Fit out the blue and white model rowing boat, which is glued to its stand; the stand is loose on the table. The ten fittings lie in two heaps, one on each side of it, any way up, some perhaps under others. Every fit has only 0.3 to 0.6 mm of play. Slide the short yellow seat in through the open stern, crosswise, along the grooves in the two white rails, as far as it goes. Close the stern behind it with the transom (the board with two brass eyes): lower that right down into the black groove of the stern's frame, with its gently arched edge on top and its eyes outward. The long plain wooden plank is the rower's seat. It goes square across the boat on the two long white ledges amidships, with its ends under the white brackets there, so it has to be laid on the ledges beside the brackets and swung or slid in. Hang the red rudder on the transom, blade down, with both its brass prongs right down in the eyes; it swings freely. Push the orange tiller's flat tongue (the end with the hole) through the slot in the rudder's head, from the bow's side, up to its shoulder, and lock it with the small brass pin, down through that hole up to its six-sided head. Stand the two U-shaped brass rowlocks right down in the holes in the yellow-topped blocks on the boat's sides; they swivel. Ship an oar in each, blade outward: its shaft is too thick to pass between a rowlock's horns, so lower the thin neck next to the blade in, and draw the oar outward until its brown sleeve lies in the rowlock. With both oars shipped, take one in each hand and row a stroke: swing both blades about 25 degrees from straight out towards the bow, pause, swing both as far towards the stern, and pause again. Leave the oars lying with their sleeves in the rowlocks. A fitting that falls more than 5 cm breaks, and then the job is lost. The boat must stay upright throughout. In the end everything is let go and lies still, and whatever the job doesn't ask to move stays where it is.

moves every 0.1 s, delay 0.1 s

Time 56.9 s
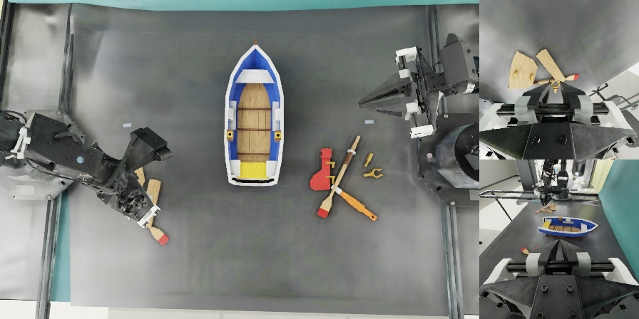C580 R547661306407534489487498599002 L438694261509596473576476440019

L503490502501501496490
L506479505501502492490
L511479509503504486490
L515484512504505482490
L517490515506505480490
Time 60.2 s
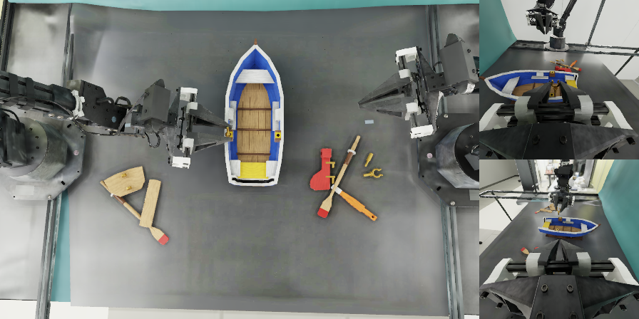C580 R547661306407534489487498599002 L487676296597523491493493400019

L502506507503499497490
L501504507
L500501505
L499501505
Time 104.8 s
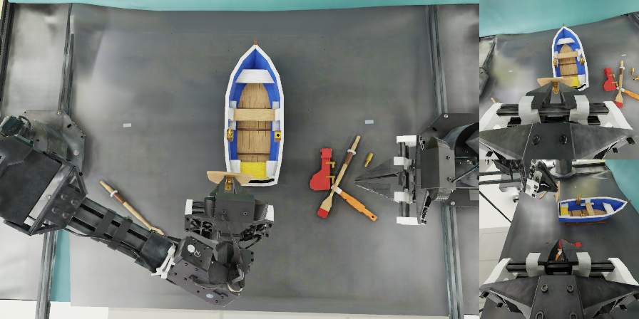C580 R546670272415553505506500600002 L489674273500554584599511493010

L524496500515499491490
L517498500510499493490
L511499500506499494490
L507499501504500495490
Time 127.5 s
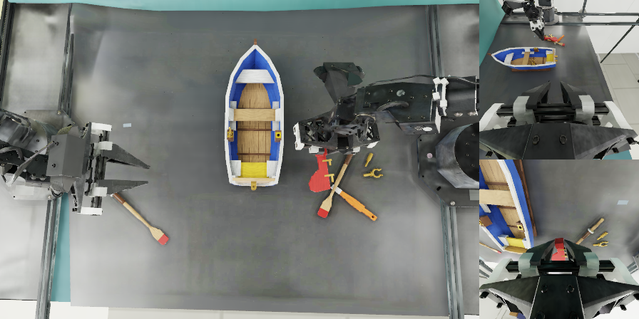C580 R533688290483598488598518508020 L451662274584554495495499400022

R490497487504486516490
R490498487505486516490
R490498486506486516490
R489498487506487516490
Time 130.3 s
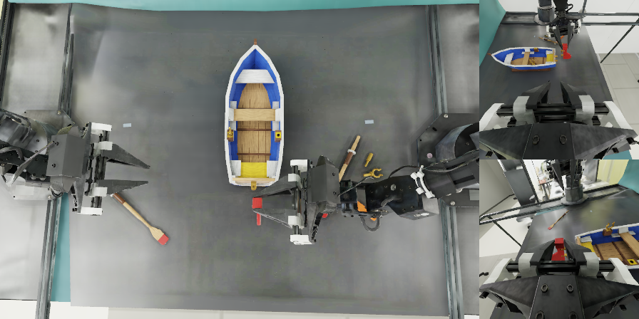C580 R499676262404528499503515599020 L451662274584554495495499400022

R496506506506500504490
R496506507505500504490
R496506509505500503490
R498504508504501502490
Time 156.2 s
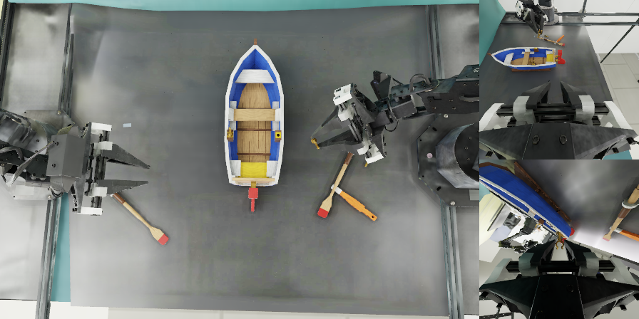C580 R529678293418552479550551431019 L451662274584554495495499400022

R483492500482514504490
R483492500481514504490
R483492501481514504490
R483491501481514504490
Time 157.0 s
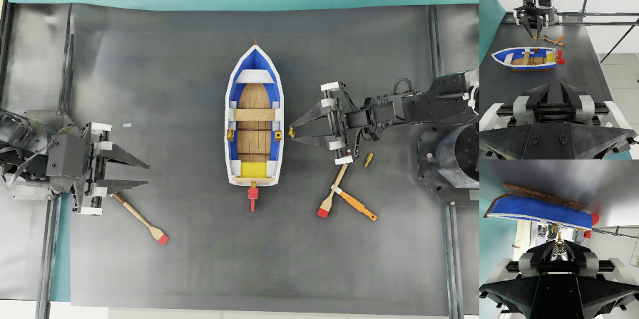C580 R517676297409541493516517403019 L451662274584554495495499400022

R488494500488509504490
R492497499493506504490
R495500498495503504490
R496501497496502503490
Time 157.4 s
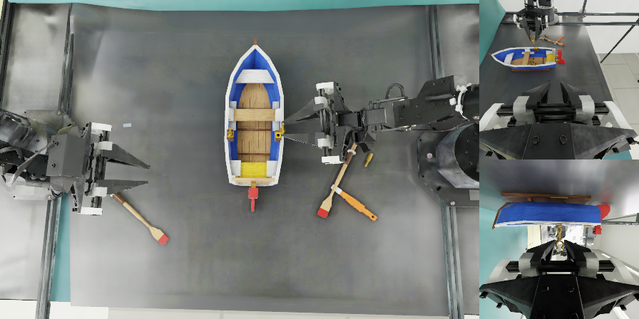C580 R514676299408538499503505400019 L451662274584554495495499400022

R496502497497502503490
R496501496497502503490
R496501496497501504490
R497498497499500503490
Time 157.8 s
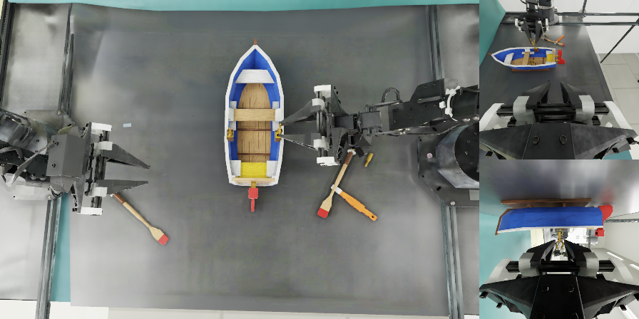C580 R512679299407538501500500400019 L451662274584554495495499400022

R498495497500500503490
R499493496
R500494496
R500494495
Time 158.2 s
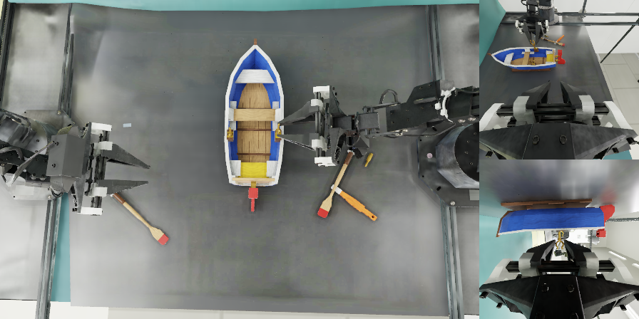C580 R512680299407537502498499400019 L451662274584554495495499400022

R500494496
R500495497
R501495498
R501497499
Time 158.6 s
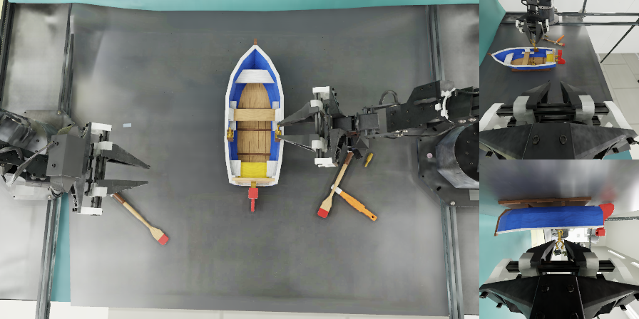C580 R511679299407536501499500400019 L451662274584554495495499400022

R502500499
R502501499
R502501499
hold
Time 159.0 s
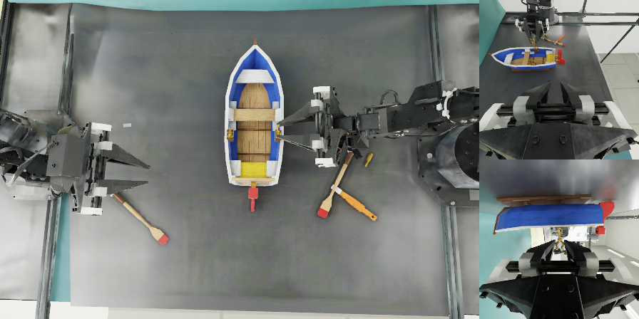C580 R511678298406535501499500400019 L451662274584554495495499400022

hold
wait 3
R500502502500500497490
R500503505500500494490
R499502504500500495490
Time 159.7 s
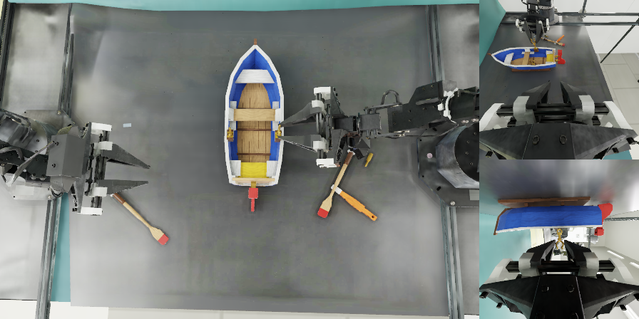C580 R512679298407538500500500400019 L451662274584554495495499400022

R497498506
R496496505
R495496505
R495496505
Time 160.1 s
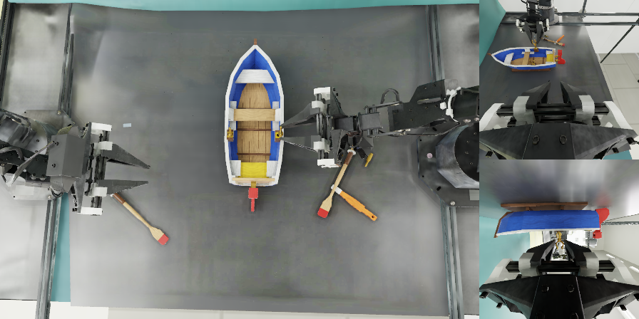C580 R513680298409541499501500400019 L451662274584554495495499400022

R495496505
R496497504
R498499502
hold
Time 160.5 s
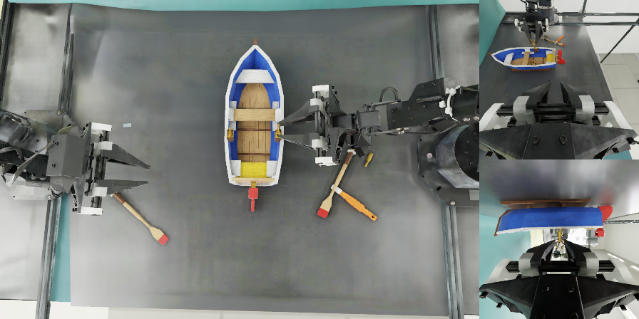C580 R512679299408540500500500400019 L451662274584554495495499400022

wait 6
R501502501
R502504502500501500490
R502504501
R502504500
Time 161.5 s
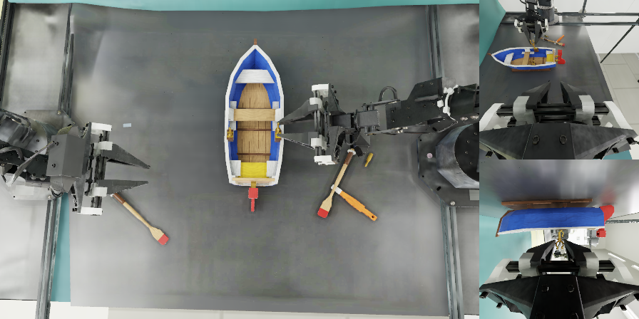C580 R512679300408540501499500400019 L451662274584554495495499400022

R503503499
R503503499
R503502498
R503503499
R503503498
R502503498
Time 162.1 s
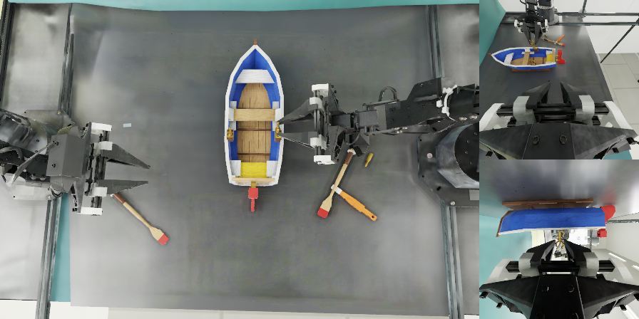C580 R512679300408540501499500400019 L451662274584554495495499400022

R502502499
R501502498
R501502498
hold
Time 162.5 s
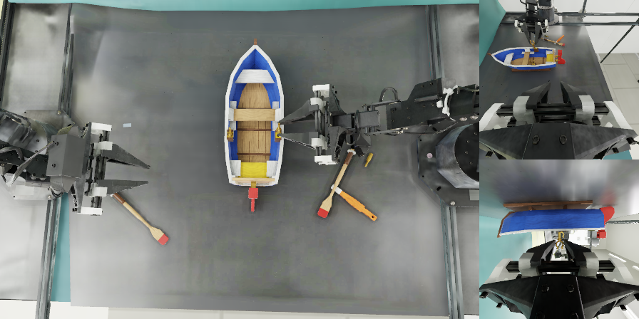C580 R512680300408540501499500400019 L451662274584554495495499400022

hold
R500501500
hold
R500502500
hold
R500501500
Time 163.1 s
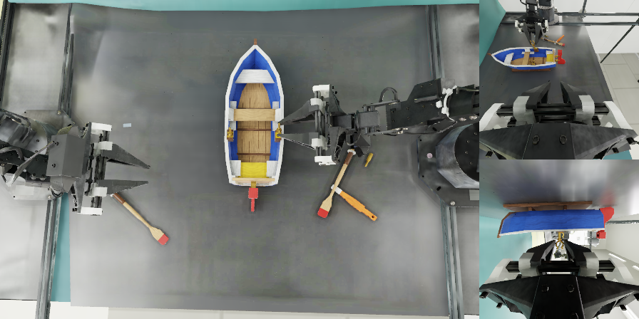C580 R512680300408540501499500400019 L451662274584554495495499400022

R500502500
R500503500
R499504500
R500506500
R500506500
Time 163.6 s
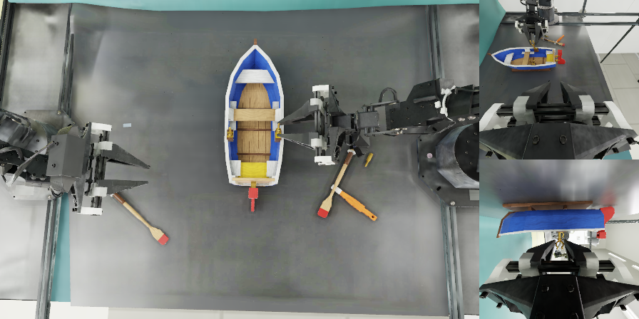C580 R512680300408539501499500400019 L451662274584554495495499400022

R500500500500500500490
hold
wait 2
R500501500
R500499500
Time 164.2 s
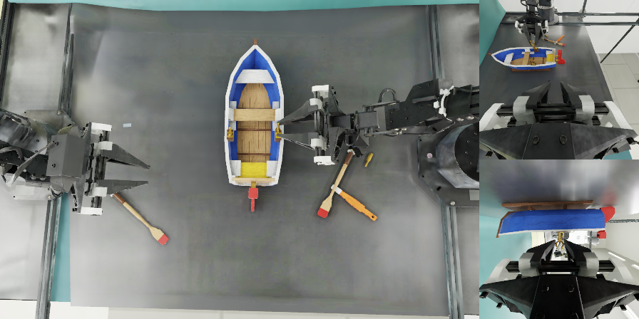C580 R512680300408539501499500400019 L451662274584554495495499400022

R500499500
R500498500
R501497502
R502496504500500502490
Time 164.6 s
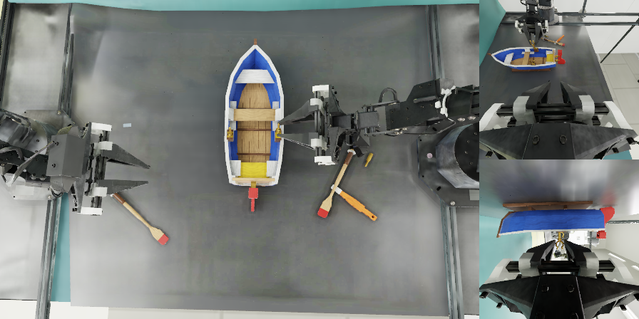C580 R512680300408540501499500400019 L451662274584554495495499400022

R503496505
R504495508501501503490
R502496507
R501496505
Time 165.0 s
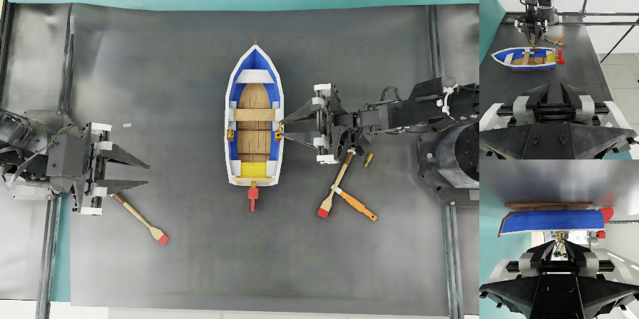C580 R513680300408539501499501400019 L451662274584554495495499400022

R500496503
R500497503
R500497503
R500497503
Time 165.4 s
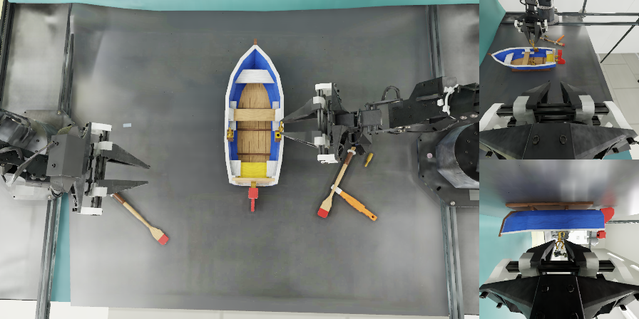C580 R513680301408538501499501400019 L451662274584554495495499400022

R500498503
R500498502
R500498501
hold
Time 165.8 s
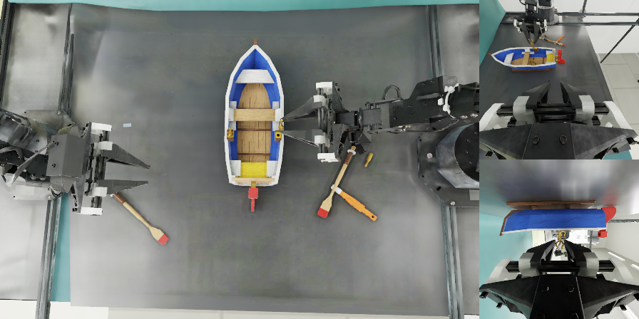C580 R513680301407537502499501400019 L451662274584554495495499400022

hold
R498499500
R496500498
R495501499500499500490
R494500497
R492500497
R491499497
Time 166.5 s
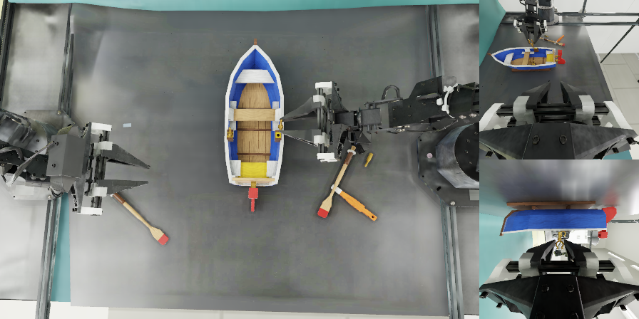C580 R513680302407538502499502400019 L451662274584554495495499400022

R491499497
R491500497
R493500497
R494499497
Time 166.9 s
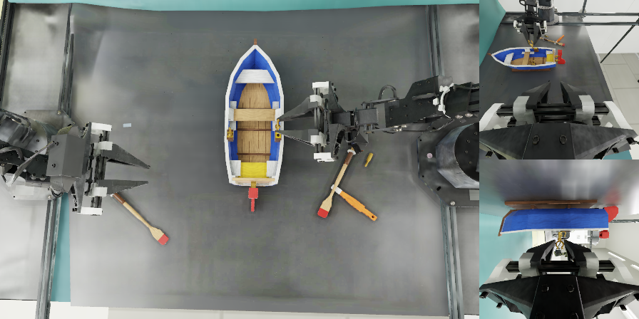C580 R511680302407537502499502400019 L451662274584554495495499400022

R495499497
R496500497
R496500497
R496500497
R496499498
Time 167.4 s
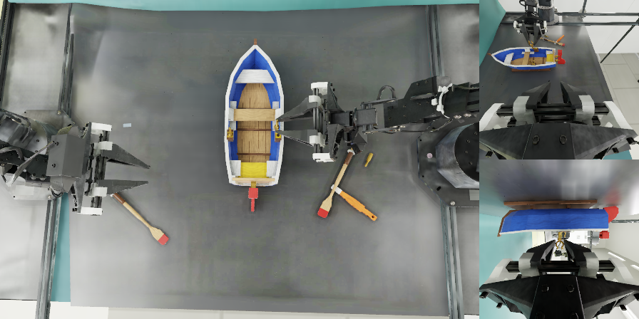C580 R511680301407538502499501400019 L451662274584554495495499400022

R498500498
hold
hold
hold
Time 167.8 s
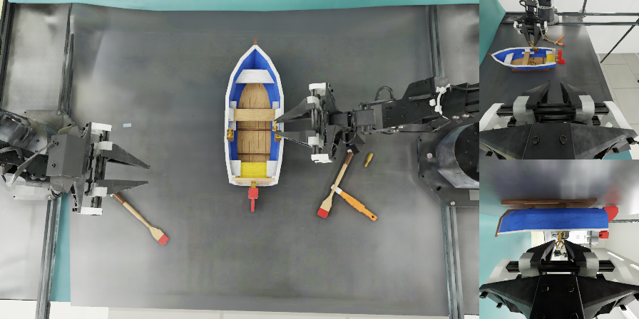C580 R510680301407537501499501400019 L451662274584554495495499400022

hold
R500501500
hold
hold
R500501500
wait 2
R500502500
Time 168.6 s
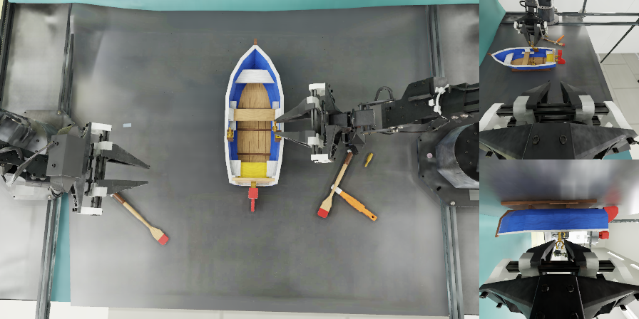C580 R510680301407537501499501400019 L451662274584554495495499400022

R500502499
hold
hold
R501501500
